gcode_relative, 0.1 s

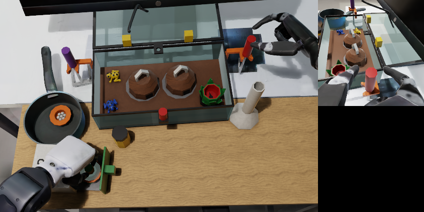R 620 -215 195, 20 87 -45, 98 -19 7, 38, tips 16 89 172, 17 143 187, 0 93 117, -19 97 120, -36 103 117. L 352 191 42, -7 -15 -99, 87 -49 1, 18, tips -2 98 162, -2 138 174, 10 97 112, 24 100 112, 41 104 109. Camera 148 -4 874, 40 2 -91, -2 -100 -4

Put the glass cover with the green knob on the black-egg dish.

T1 G91 G1 X0.3 Y-0.4 Z2.8 A0.1 B-0.2 C0.0 S45.7
T2 G91 G1 X0.1 Y-0.6 Z0.5 A-0.1 B-0.1 C0.0 S0.0
